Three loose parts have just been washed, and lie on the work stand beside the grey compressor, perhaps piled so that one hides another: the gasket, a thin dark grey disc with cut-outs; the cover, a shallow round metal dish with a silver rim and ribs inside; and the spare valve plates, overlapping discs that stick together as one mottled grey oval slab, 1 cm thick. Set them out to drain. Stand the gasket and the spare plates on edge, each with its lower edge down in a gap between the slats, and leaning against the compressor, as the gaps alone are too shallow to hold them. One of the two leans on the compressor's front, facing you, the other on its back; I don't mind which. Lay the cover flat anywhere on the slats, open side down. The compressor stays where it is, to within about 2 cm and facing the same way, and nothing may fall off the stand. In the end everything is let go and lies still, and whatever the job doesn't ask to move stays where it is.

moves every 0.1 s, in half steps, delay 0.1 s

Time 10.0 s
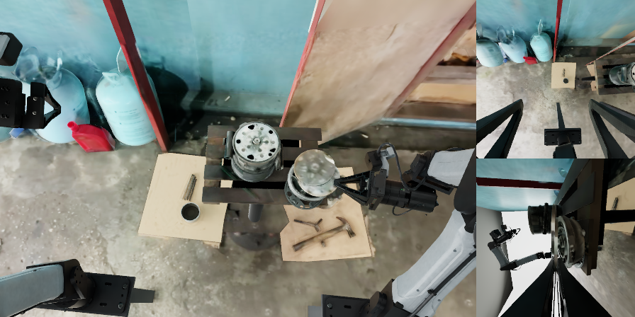C566 R557676315405518527517598494006 L410616327507587549599500487098

R497418562528482485495
R496440561537480481495
R497458550538482479495
R503472538538484479495
R508478538541484478495
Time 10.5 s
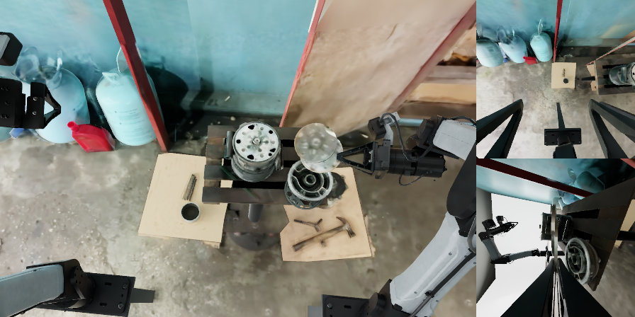C566 R556665326405524520527595516006 L410616327507587549599500487098

R509480539546484476495
R510484537548484477495
R509488534546484476495
R510490537549484476495
R509492539551484475495
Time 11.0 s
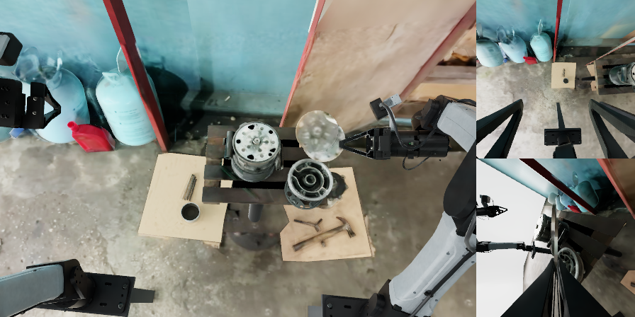C566 R557662332407534516537583542006 L410616327507587549599500487098

R511494539553484476495
R510492541554484474495
R512490542554482474495
R509490543555482472495
R508488545557480473495
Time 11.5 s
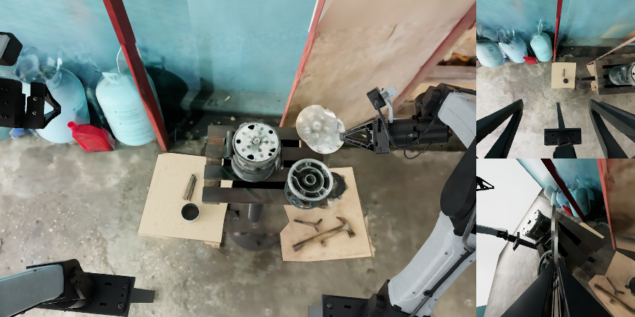C566 R558662337411543516542562566006 L410616327507587549599500487098

R505490543555480472495
R504488545555478472495
R499490545555476472495
R497488546555474472495
R486492545552470473495
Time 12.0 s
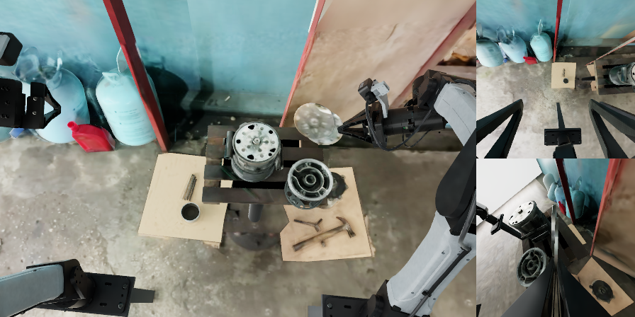C566 R557663341417554516539536585006 L410616327507587549599500487098

R479496545550468474495
R460502542546464476495
R450510540541464481495
R461508532531474487495
R466506527524480492495
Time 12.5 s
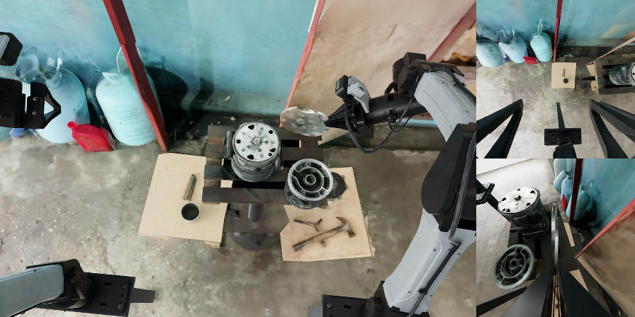C566 R549665345422562510521510597006 L410616327507587549599500487098

R471500526521486495495
R470498527517488498495
R475496527516490499495
R474494525515492501495
R477494522513494500495
